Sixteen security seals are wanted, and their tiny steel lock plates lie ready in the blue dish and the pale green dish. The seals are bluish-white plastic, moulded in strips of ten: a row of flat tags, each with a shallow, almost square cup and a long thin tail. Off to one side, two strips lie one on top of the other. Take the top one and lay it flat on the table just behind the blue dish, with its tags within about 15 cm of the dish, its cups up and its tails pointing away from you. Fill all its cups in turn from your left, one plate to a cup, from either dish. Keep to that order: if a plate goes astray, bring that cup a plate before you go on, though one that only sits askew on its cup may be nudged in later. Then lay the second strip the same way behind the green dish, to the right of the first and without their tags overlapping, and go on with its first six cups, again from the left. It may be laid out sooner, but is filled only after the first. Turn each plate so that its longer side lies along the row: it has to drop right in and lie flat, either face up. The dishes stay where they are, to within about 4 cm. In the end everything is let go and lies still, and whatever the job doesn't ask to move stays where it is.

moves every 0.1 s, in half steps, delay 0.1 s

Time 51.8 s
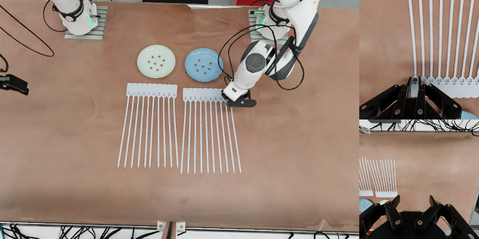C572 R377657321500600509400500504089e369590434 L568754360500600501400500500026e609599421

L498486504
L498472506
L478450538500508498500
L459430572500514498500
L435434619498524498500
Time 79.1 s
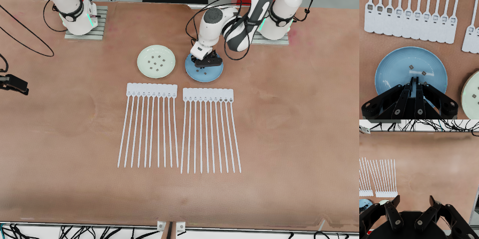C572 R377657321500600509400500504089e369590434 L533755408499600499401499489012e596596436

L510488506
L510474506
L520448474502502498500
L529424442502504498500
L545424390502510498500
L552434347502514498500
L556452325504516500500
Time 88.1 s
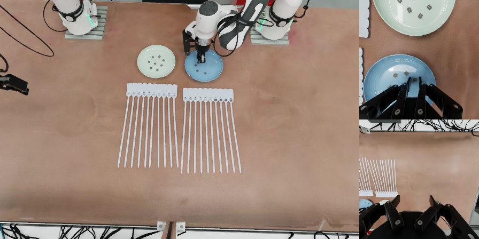C572 R377657321500600509400500504089e369590434 L529755417497600503491497600028e598597432

hold
L502504502500500498484
L502504502500500498484
L502504502502500498485
L504504502
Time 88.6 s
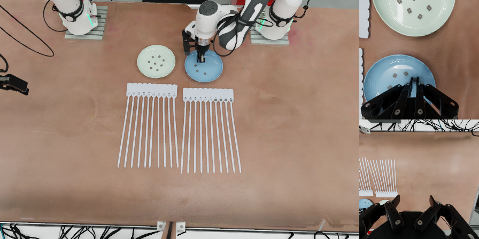C572 R377657321500600509400500504089e369590434 L529755417497600503491497600013e598597432

L506504502
L506502504
L506488504
L506474504
L514450472502484498500
L521428440502468498500
L535430400500442496500
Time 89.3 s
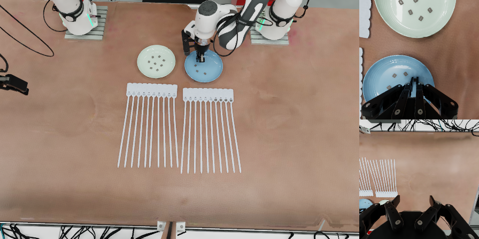C572 R377657321500600509400500504089e369590434 L528754416497600504486495599012e598597432

L545440376498424494500
L549458376498410492500
L545472384500402494500
L537478394500398494500
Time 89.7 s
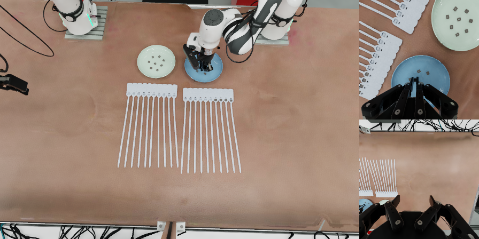C572 R377657321500600509400500504089e369590434 L533748398497600502450497587012e603595432

L531482398502396496500
L527486398504396496500
L523490394506396496500
L521498396506406498500
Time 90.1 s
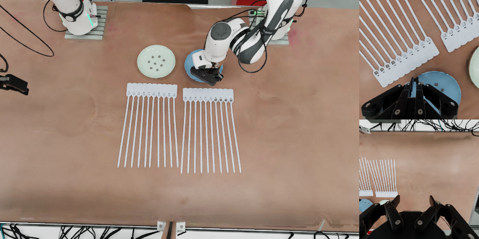C572 R377657321500600509400500504089e369590434 L539746380499600499412499548012e604596429

L517504398506416498500
L509516422504440500500
L503522444506458500500
L494522472506476500500
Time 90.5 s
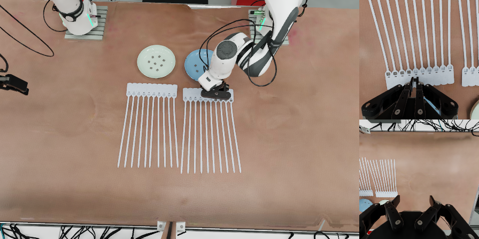C572 R377657321500600509400500504089e369590434 L544749364500600499400501510012e603600423

L490518488506488502500
L488510498504494502500
L488502502
L488492502
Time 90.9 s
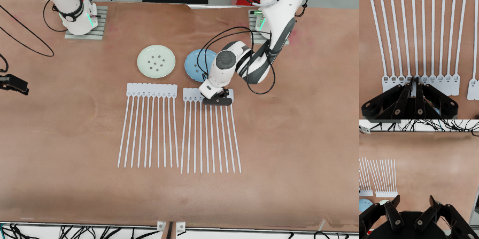C572 R377657321500600509400500504089e369590434 L544754361501600501400501504012e601604418

L488486500
L488482500
L490482500
L490482502
L492484502
L492484502
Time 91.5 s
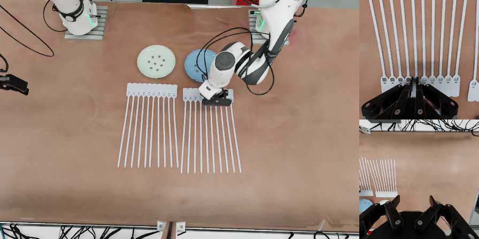C572 R377657321500600509400500504089e369590434 L543755361501600501400501503012e600605418

L496486504
L500486504
L502488504
L504490504
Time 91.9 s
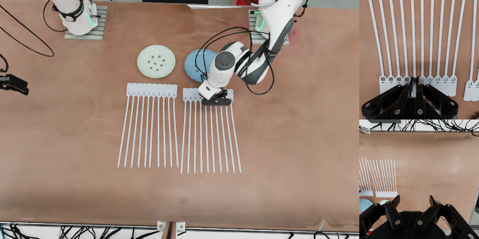C572 R377657321500600509400500504089e369590434 L542754361500600501400500501012e600605418

L506494506
L508498508
L508500510
L508502508
